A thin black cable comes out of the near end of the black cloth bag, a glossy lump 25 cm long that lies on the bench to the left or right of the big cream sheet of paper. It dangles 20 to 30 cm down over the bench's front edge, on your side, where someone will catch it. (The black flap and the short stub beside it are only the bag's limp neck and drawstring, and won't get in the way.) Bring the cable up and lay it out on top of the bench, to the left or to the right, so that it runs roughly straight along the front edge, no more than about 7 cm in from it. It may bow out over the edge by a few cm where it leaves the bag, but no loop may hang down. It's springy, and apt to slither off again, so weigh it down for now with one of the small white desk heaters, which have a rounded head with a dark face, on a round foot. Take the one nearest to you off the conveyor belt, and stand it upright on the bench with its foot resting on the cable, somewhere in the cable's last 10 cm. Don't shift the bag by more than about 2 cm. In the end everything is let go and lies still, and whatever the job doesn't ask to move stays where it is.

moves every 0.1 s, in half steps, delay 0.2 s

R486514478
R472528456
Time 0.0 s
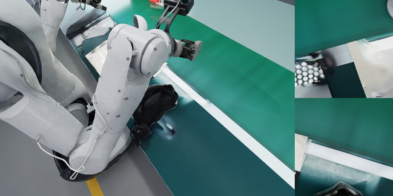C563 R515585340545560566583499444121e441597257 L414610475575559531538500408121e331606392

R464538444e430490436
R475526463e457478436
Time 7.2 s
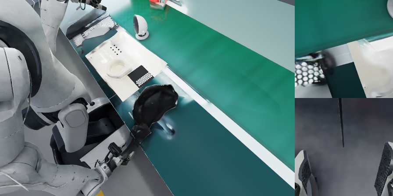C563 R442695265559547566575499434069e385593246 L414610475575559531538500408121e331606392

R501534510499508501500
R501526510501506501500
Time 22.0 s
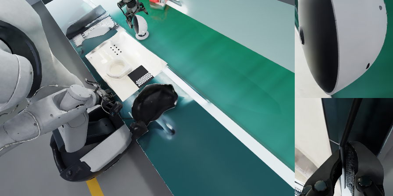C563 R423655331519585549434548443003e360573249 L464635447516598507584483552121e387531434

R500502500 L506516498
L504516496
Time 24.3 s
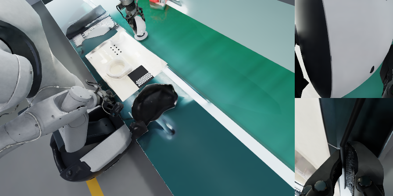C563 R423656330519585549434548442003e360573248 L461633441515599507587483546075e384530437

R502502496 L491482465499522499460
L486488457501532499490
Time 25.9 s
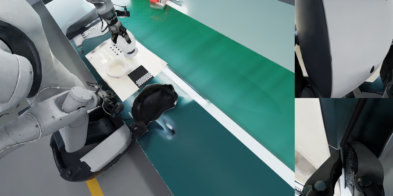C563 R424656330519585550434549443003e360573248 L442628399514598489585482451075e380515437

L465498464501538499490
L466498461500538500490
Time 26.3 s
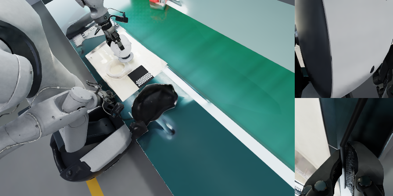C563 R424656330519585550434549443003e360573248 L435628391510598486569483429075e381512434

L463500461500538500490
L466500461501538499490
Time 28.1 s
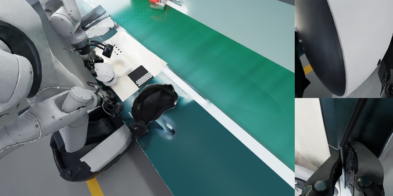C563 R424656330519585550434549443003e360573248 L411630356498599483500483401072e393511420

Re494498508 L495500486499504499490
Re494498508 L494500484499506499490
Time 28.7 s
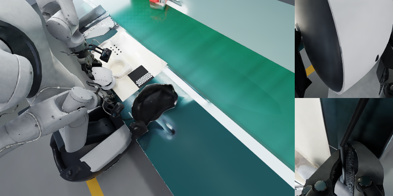C563 R424656330519585550434549443003e360573249 L409630352497599483495483402069e395512418

L506498500500500497460
L508498501
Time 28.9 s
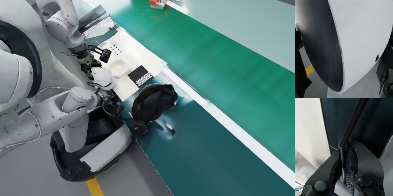C563 R424656330519585550434549443003e360573249 L408630352496598483495483402069e395512418

L506498500
L503498500
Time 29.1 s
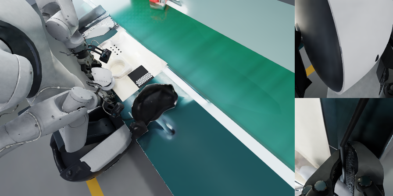C563 R424656330519585550434549443003e360573249 L409630352497599483495483402069e395512418

hold
hold
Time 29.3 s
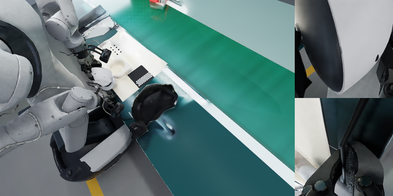C563 R424656330519585550434549443003e360573249 L409630352498599483495483402069e395512418

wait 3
L501506504493500504490
L501510507487500506490
L502510511491500505490
L499510508493500504490
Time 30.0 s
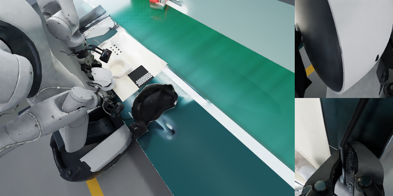C563 R424656330519585550434549443003e360573249 L409631352496597478495478403069e394512419

L499512508491500502490
L499510508494498502490
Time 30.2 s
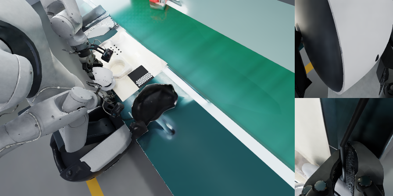C563 R424656330519585550434549443003e360573249 L409632353495597475495475403069e393513421

L500510506
L501510501497500503490
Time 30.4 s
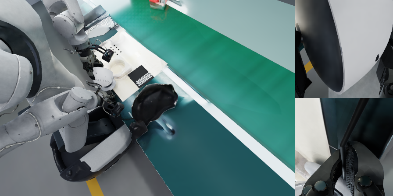C563 R424656330519585550434549443003e360573249 L409633354494596473495473404069e393514422

L501508501
L500504503
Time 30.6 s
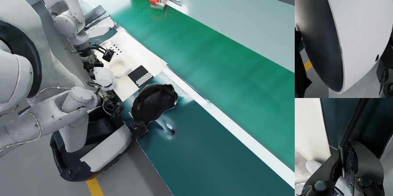C563 R424656330519585550434549443003e360573249 L409633353494596472496472404069e393515423

hold
hold
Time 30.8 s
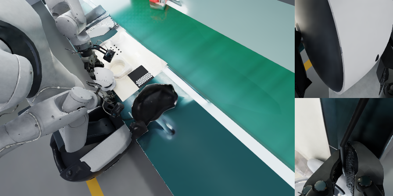C563 R424656330519585550434549443003e360573249 L409634354493596472496472404069e393515423

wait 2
L499502501500500500540
L499502501500500500540
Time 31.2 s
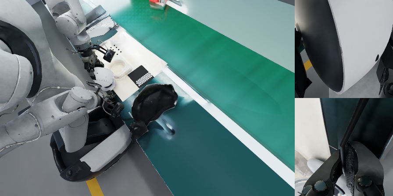C563 R424656330519585550434549443003e360573249 L409634354493596472496472404069e393515423

L500502500500500500540
L500500500500500500527
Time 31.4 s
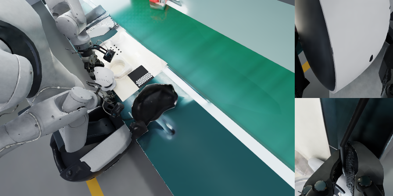C563 R424656330519585550434549443003e360573249 L409634354493596472496472404093e393515423

L500500500500500500513
L500500500500500500505
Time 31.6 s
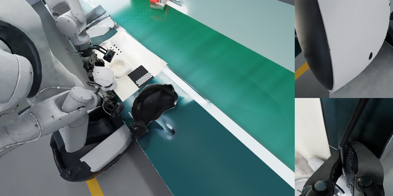C563 R424656330519585550434549443003e360573249 L409634354493596472496472404115e393515423

hold
hold
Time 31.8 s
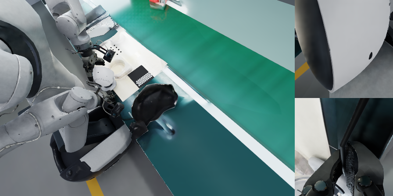C563 R424656330519585550434549443003e360573249 L409634354493596472496472404120e393515423

hold
R499500499497500500514 L505478506
R499500499497500500510 L511456512
R498482494504500496511 L516442515
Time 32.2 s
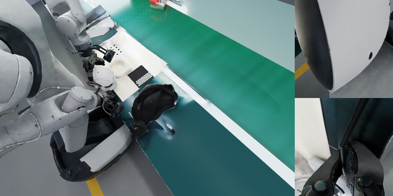C563 R424655330519585549434549442005e360573249 L409633354493596472496472404120e392513423

R494466487512498492506 L513442515
R497448476521498487519 L513442515
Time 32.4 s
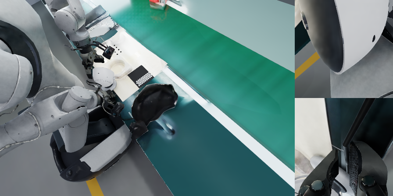C563 R424655329521584550435550443013e359571248 L411627356493596472496472404120e389510424

R501446465525498483516 L513442515e466472519
R506452444522498483530 L515440516e465474521
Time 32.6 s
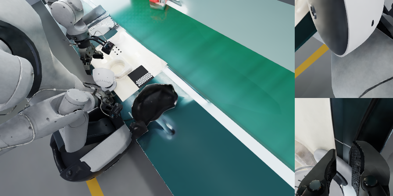C563 R425649328525579556438558447021e358564245 L412622358493596472496472404120e386506426

R513458433519496486522 L515442514
R513470443513498491535 L509464508
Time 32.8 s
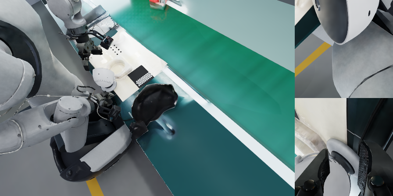C563 R426644323530571563443567452038e358556241 L413616359493596472496471404120e383503427

R510486459506498495524e490472504 L504486502
R509490476504498496515e485488513
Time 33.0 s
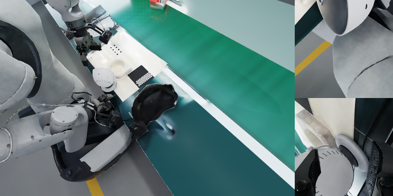C563 R428641316532567567446571455058e358550239 L414612360494596472496472404120e381501428

R510490481
R507490486504502499500
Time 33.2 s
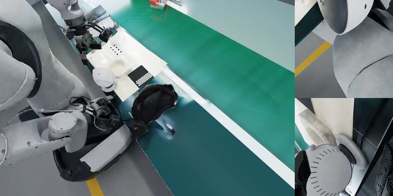C563 R428640313533565568448573456072e357548240 L414611361494596472496472404120e380501428

R503490492
R503492495504500499500e485500519
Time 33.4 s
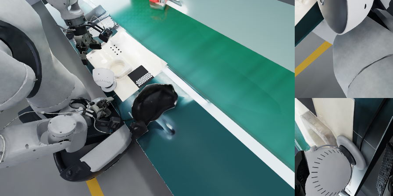C563 R429640312533564569448573456073e357548240 L414611360493596472496472404120e380501428

R503492495e482504524
R509492492
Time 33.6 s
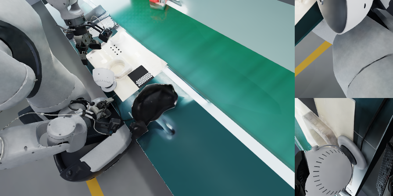C563 R429639311533564570448574457073e356547241 L414611360493596472496472404120e380501428

R509492495503500497500
R506492500
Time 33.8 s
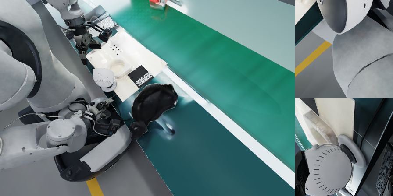C563 R430639309533564569448574457073e355547243 L414611360493596472496472404120e380501428

R500494503e491504514
R500494506e489504515
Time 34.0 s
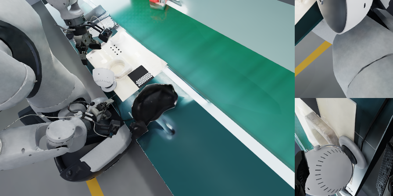C563 R430639309534563570449575457073e354547243 L414611360493596472496472404120e380501428

R502496506
R502496506
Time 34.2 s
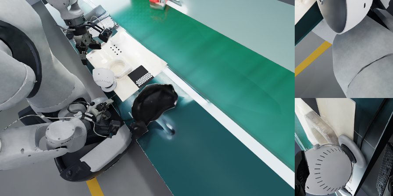C563 R430639308534563570449574457073e354547244 L414611360493596472496472404120e380501428

R501496507
R500496506
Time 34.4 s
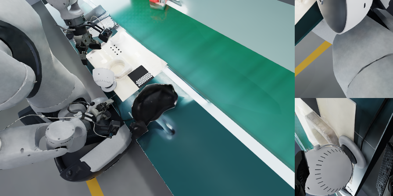C563 R430638309534563570449575457073e353548245 L414611360493596472496472404120e380501428

R501496504
R501496504
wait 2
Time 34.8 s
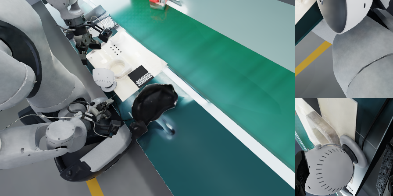C563 R430638309534563570449575458073e353548245 L414611360493596472496472404120e380501428

hold
hold
